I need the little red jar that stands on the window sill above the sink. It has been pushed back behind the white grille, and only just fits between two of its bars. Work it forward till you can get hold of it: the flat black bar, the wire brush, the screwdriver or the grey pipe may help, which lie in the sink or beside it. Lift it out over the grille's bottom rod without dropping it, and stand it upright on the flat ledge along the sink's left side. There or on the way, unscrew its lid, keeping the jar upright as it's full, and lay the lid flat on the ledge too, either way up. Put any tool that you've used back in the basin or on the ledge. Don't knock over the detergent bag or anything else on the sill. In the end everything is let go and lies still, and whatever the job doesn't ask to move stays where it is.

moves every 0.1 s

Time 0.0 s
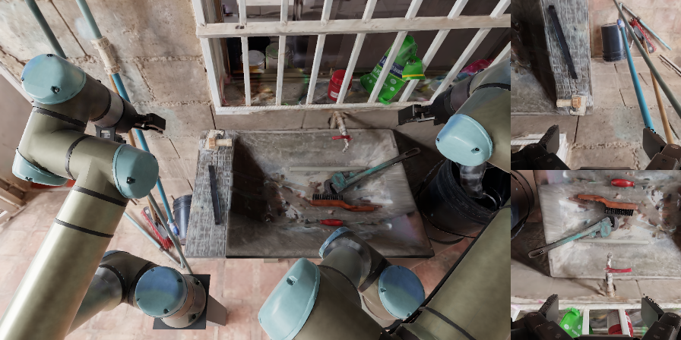C557 R601632372498588548400499499087 L422634369502589545400500504088

R497504501499499498460
R494509502499497497460
R486521504497493493504
R480529506496491490518
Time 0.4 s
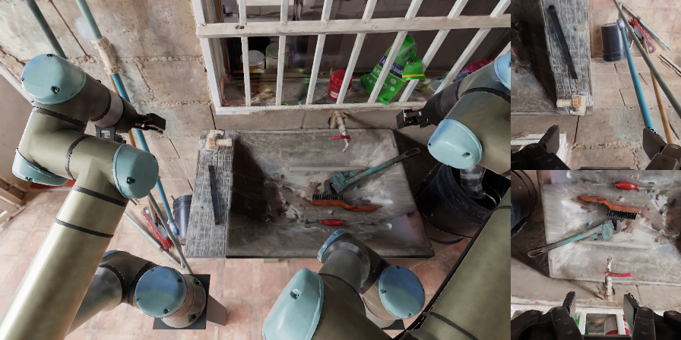C557 R598637373501589545400504494060 L422634369502589545400500504088

R470543509494487485481
R465551510493485482469
R458561512491481479460
R456563513491480478473
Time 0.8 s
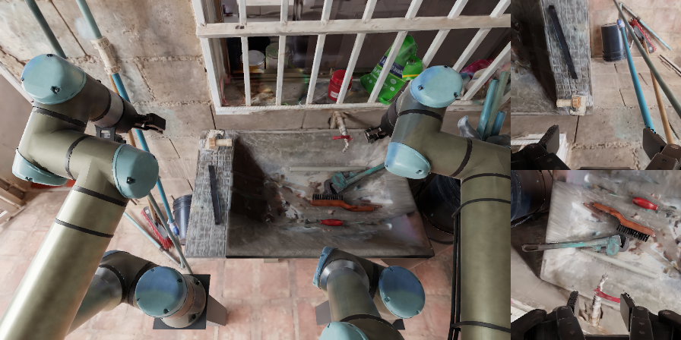C557 R585656377514592538407525472043 L422634369502589545400500504088

R454566514490479477488
R455566513491479477500
R455566514491480477500
R457566515491481478500
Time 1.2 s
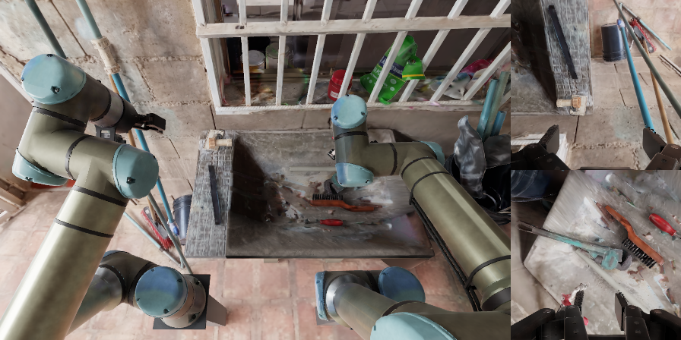C557 R569680383531589532428544446035 L422634369502589545400500504088

R460565518492483480500
R463565520492483481500
R466565523493485483500
R468564526493486484500
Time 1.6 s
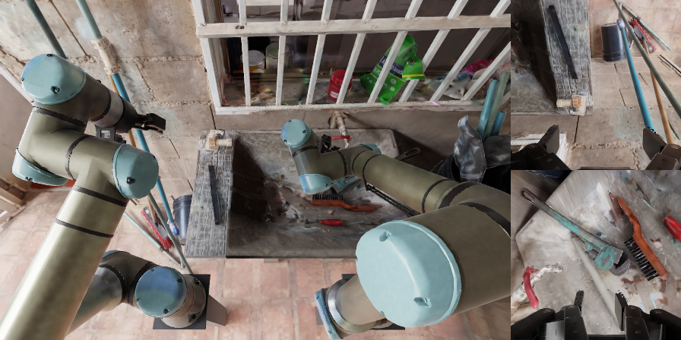C557 R555704391545584531453552429035 L422634369502589545400500504088

R470563528495487486500
R471563529495487486500
R471563529495488487500
R471563529494488487500
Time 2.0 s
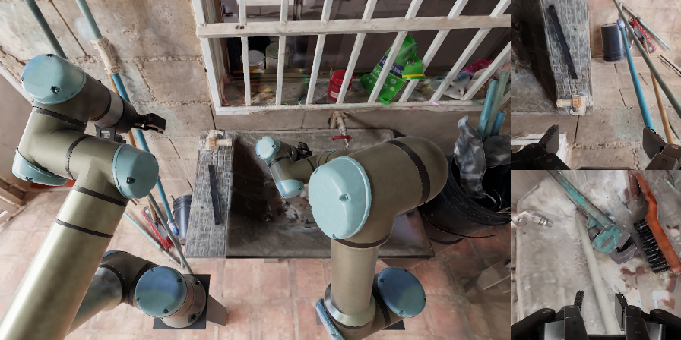C557 R545727402554578533474553419035 L422634369502589545400500504088

R473559527495489487500
R475556526495489488500
R479546522496491490500
R483539518496493492500
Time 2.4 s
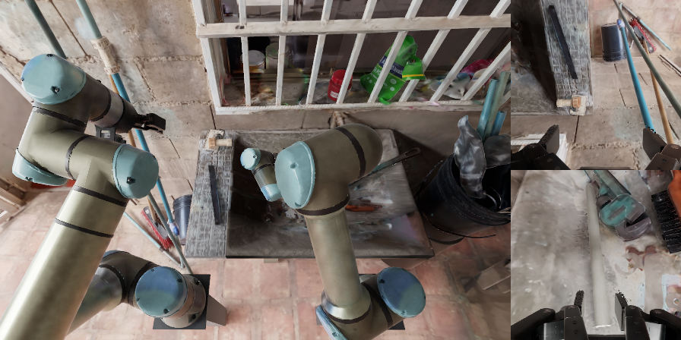C557 R537746411560572535492550414035 L422634369502589545400500504088

R488525511498495494500
R492517508499497496500
R496507504
R498503502
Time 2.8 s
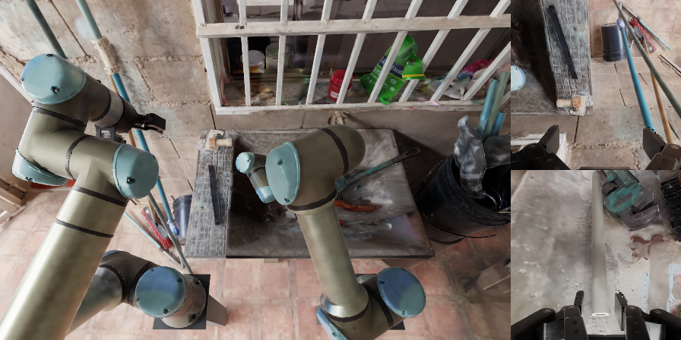C557 R535752413562569536497549413035 L422634369502589545400500504088

hold
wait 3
R505502501
R510504503
R526510505
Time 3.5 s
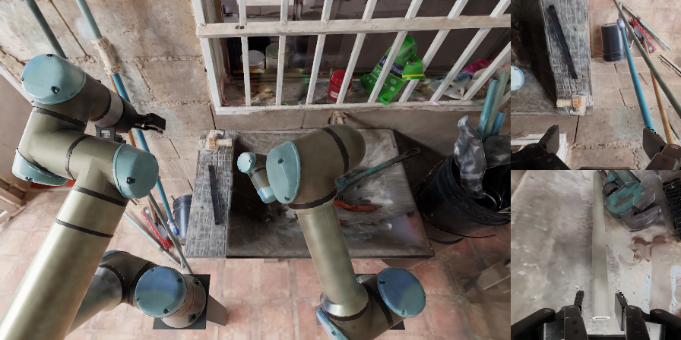C557 R537753414562569537497549413035 L422634369502589545400500504088

R537514507500499500500
R542517507
R537516507
R527515506
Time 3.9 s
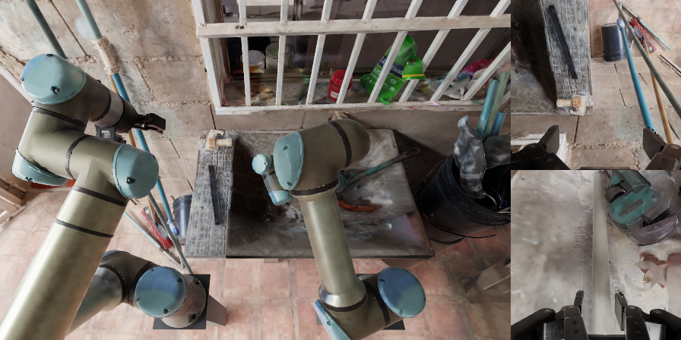C557 R550758416562569537498549413035 L422634369502589545400500504088

R520513506
R510510504
R506508503
R501504502499499500464
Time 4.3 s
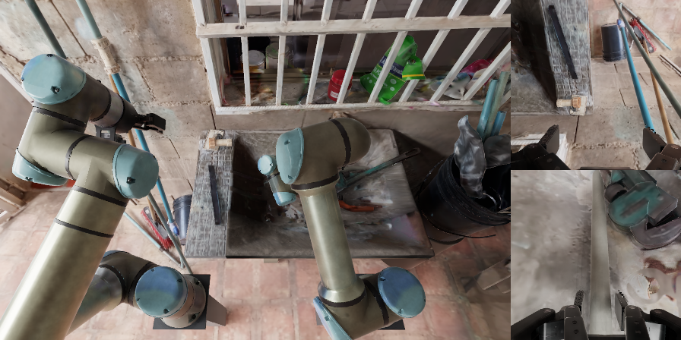C557 R554761418562569537498549413035 L422634369502589545400500504088

R501502502499499500464
R500500501500500500466
R500500501501500500476
R500500501501500500476
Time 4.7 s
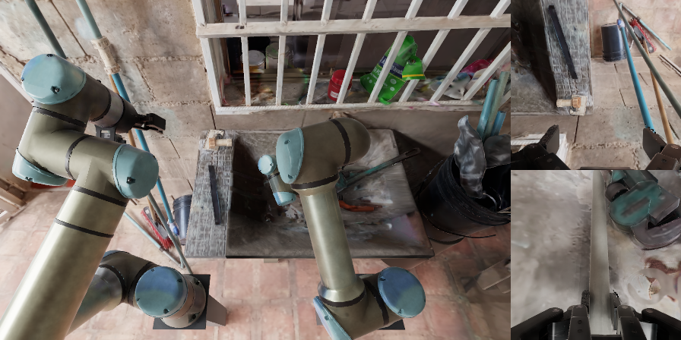C557 R554762418562569537498549413023 L422634369502589545400500504088

R500500501500500500476
hold
hold
hold
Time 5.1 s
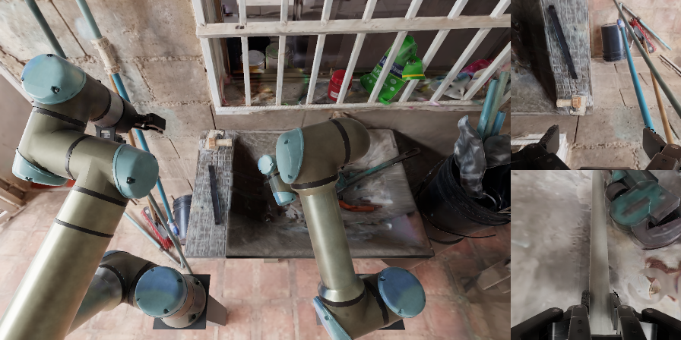C557 R554762418562569537498548412023 L422634369502589545400500504088

hold
R499497500
R498493500
R493483499
R489475498
R483465495498499499490
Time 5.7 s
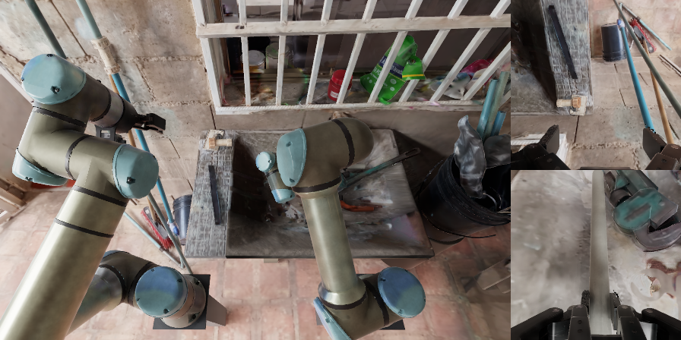C557 R552755418562570537498548412023 L422634369502589545400500504088

R481460493497499499490
R478456482496498498490
R478455474496498499490
R480459457495497499490
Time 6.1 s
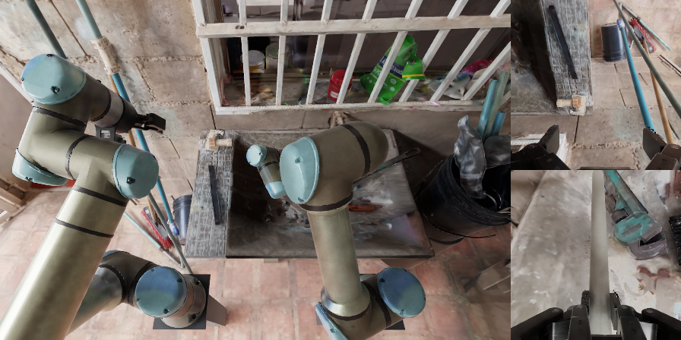C557 R544740411562571534501543410023 L422634369502589545400500504088

R483463447495497500490
R485462443495495501490
R485456448495494501490
R484447462496493501490
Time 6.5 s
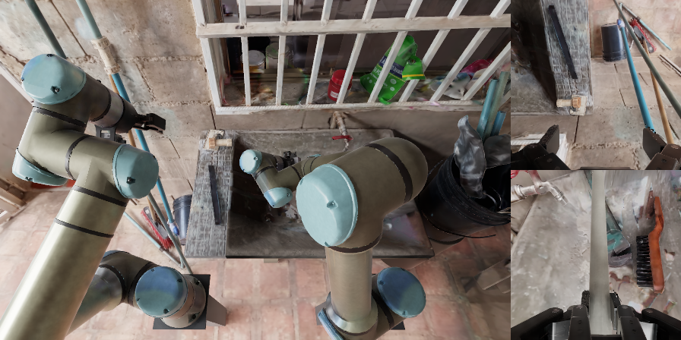C557 R538725392559573534506537407023 L422634369502589545400500504088

R483442473497493501490
R482434484498492502490
R481428487498490502490
R479429490498486502490
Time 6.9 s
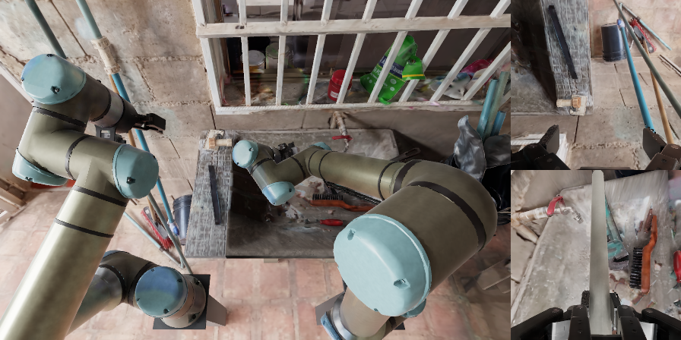C557 R531701385554576537516535407023 L422634369502589545400500504088

R477434491498482502490
R475444493498476503490
R474450494498471503490
R474458495498469503490
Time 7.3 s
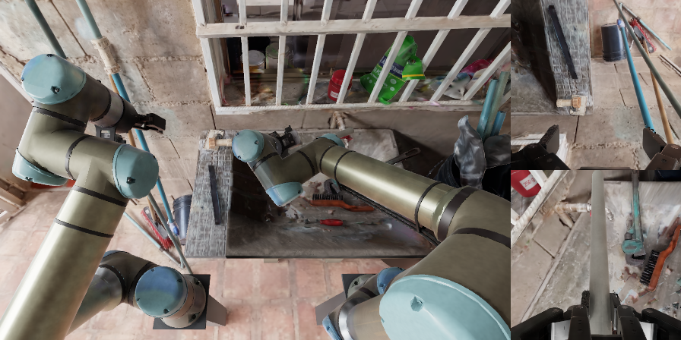C557 R522681383537579550542533416023 L422634369502589545400500504088

R475461495498469503490
R477465496498471503490
R479466496498472503490
R484476497499480502490
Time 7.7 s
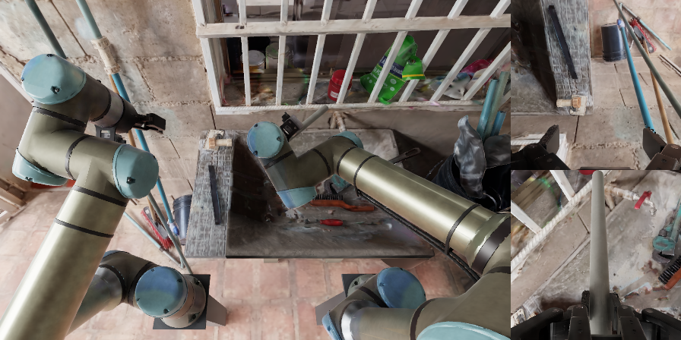C557 R514668382515581557568534435023 L422634369502589545400500504088

R489482498499486501490
R495492500500494500490
R498495500
hold
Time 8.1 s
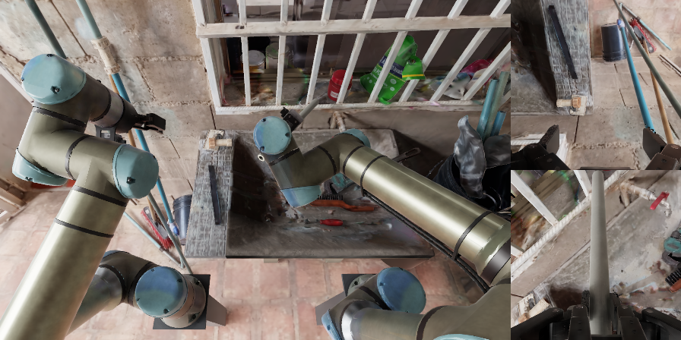C557 R512665382509581558573534441023 L422634369502589545400500504088

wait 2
R504501501
R508501503499498501490
R518503507498495501490
R524504510498492502490
R532506516499490501490
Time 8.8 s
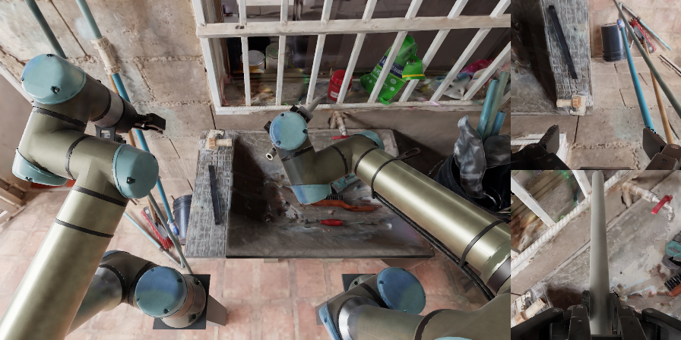C557 R518666384504582557577534445023 L422634369502589545400500504088

R535507521499489501490
R539508528499487500490
R540508531500487500490
R536507533500489500490
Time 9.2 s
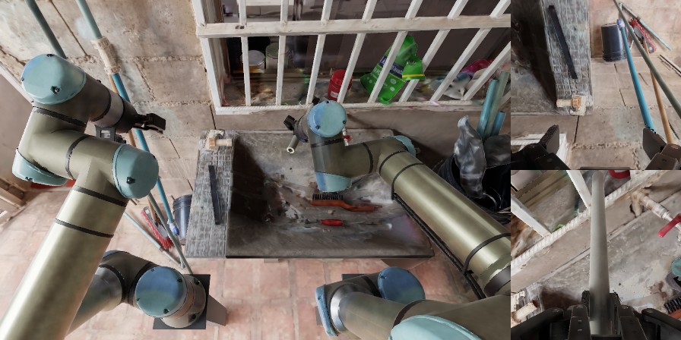C557 R532669394495583556584534458023 L422634369502589545400500504088

R530507532500491500490
R521506533500495500490
R516505535
R510504531500502500490
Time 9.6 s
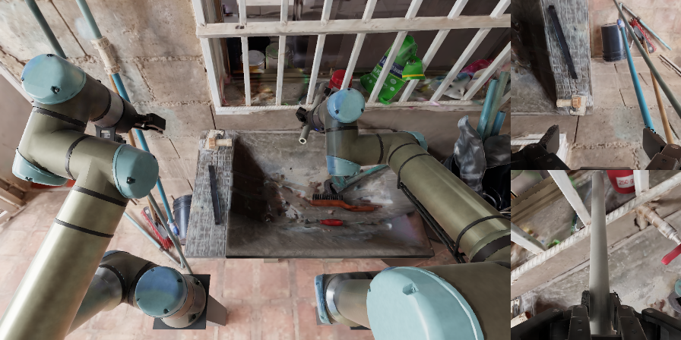C557 R540671405492583556586534463023 L422634369502589545400500504088

R509503527500504500490
R505501518500509500490
R503500514500513500490
R500500510500515500490
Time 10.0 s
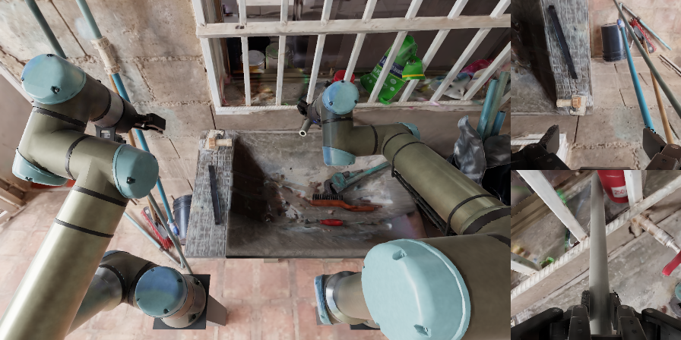C557 R542672412498583556581534453023 L422634369502589545400500504088

R501500509500515500490
R500500509500514500490
R500500509500514500490
R497501512500514500490
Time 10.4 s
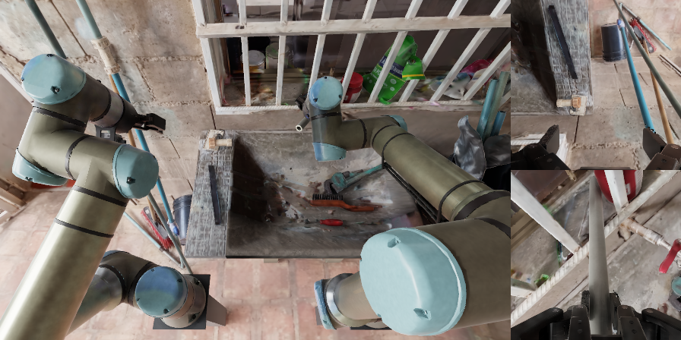C557 R542672415508583555571534439023 L422634369502589545400500504088

R495501514500513500490
R492501516500512500490
R492501516500512500490
R491502516500512500490
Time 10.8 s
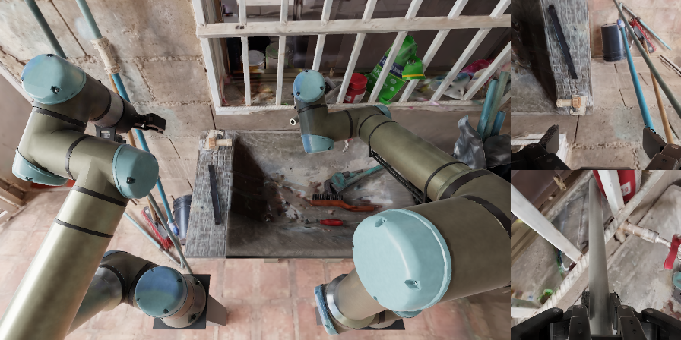C557 R540672421517583554561534428023 L422634369502589545400500504088

R491502516500512500490
R491502516500511500490
R492501515500511500490
R494501512500509500490
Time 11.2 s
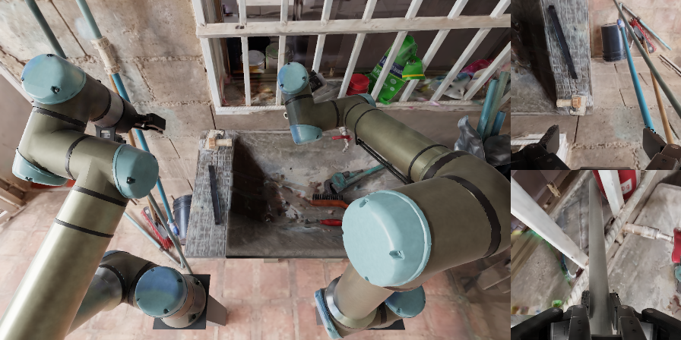C557 R537672427524583551550534420023 L422634369502589545400500504088

R495501508500506500490
R498501504500503500490
R499501502
hold
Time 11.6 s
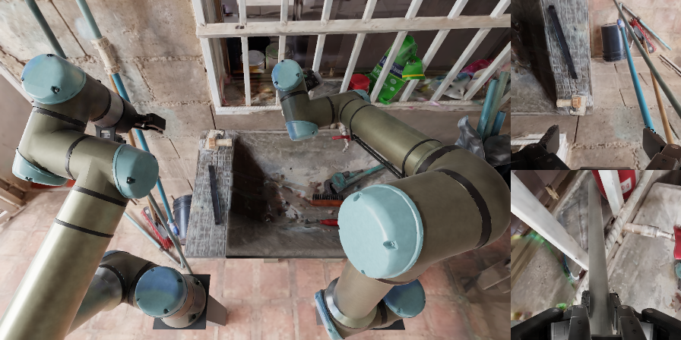C557 R536672428526583550547534419023 L422634369502589545400500504088

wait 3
R499500499500498499490
R499500498500497499490
R492499492501495498490
R487498486501494498490
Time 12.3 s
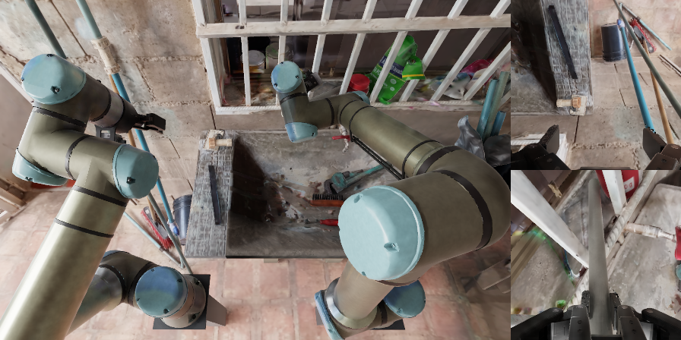C557 R535673427526582551551534421023 L422634369502589545400500504088

R474496475502494497490
R468495469502496497490
R457494462503499498490
R454495460503500498490
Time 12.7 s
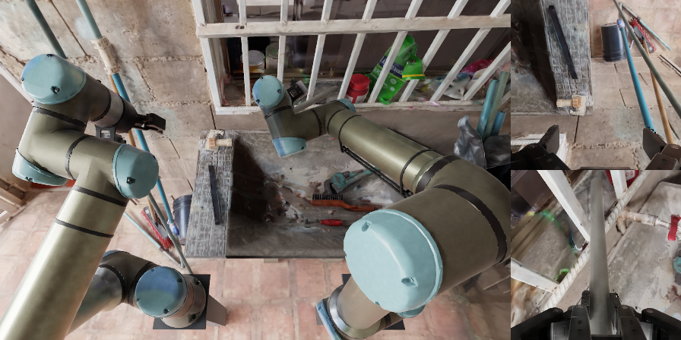C557 R522671416526580554555534424023 L422634369502589545400500504088

R448496458502502498490
R446497457502503497490
R460504460501507498490
R477512462501509498490
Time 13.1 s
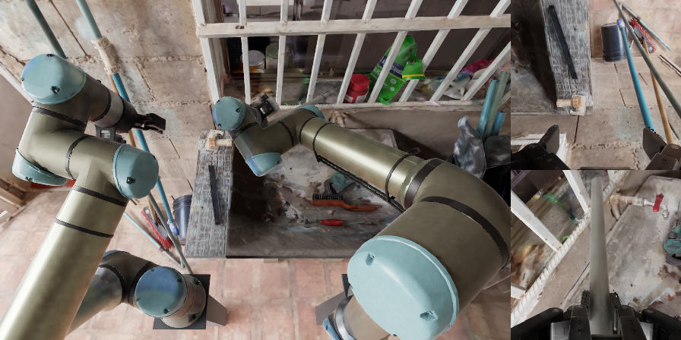C557 R504671401532578555552534422023 L422634369502589545400500504088

R511526468500515499490
R531535470500519499490
R550544475499523499490
R553545477499523499490
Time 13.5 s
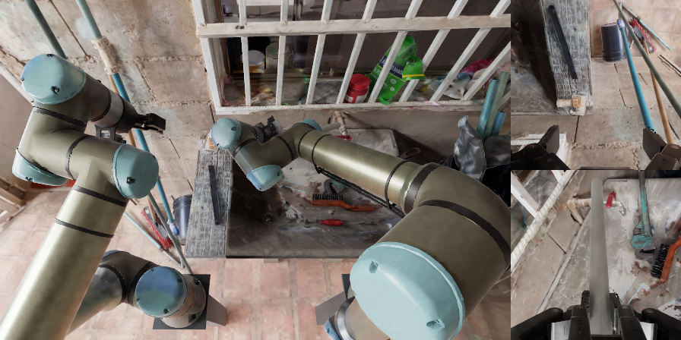C557 R515684391545577545532533411023 L422634369502589545400500504088

R550553484499520499490
R544558488500517500490
R535568497500513499490
R532575502500511499490
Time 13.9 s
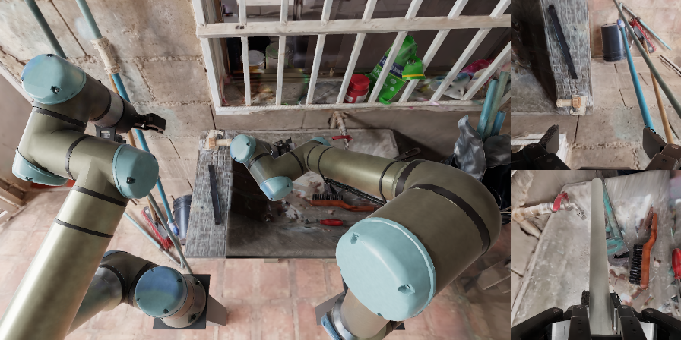C557 R530706387553577535514533406023 L422634369502589545400500504088

R527574511500509499490
R525567517501509499490
R521552532502508498490
R519543544502507497490
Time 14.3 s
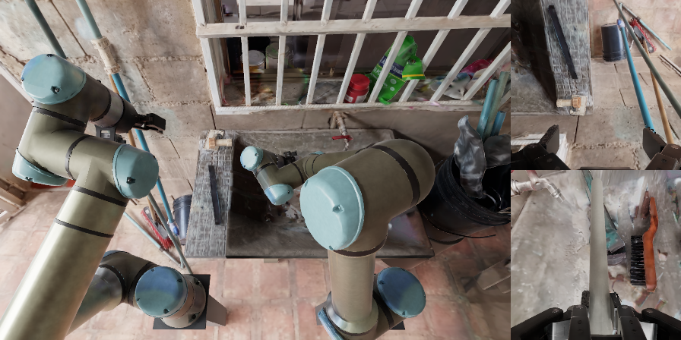C557 R539729395558576530504534406023 L422634369502589545400500504088

R516531556503506498490
R515528558503505498490
R517530547503503498490
R519535535502502499490
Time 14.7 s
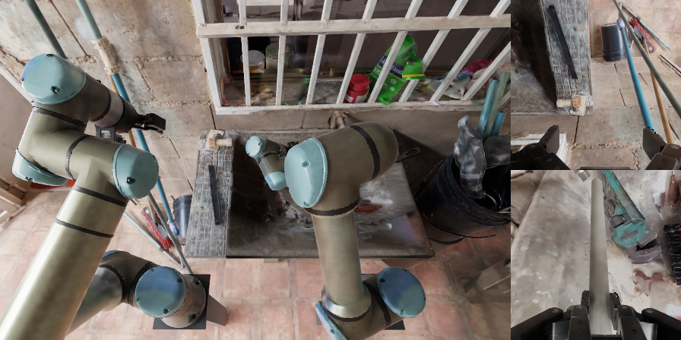C557 R545740413562573529500537407023 L422634369502589545400500504088

R521541517
R521542510
R518539503
R515534502
